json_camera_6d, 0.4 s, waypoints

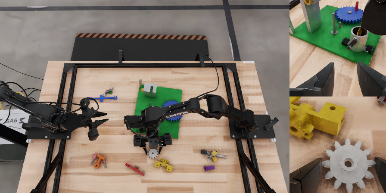R 39 265 1008, 3 90 44, -100 4 -1, 54. L -180 94 945, 84 -9 54, 34 85 -39, 21. Camera 1042, -1 -42 -91
{"right": {"position": [0.039, 0.265, 1.008], "rotation": [0.032, 0.436, -0.900, -0.999, 0.045, -0.014], "gripper": 0.054}, "left": {"position": [-0.180, 0.094, 0.945], "rotation": [0.424, -0.516, -0.745, 0.343, 0.852, -0.395], "gripper": 0.021}}

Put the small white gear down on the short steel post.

{"right": {"position": [0.039, 0.248, 0.972], "rotation": [0.032, 0.436, -0.900, -0.999, 0.045, -0.013], "gripper": 0.038}, "left": {"position": [-0.180, 0.094, 0.945], "rotation": [0.423, -0.516, -0.745, 0.343, 0.852, -0.396], "gripper": 0.022}}
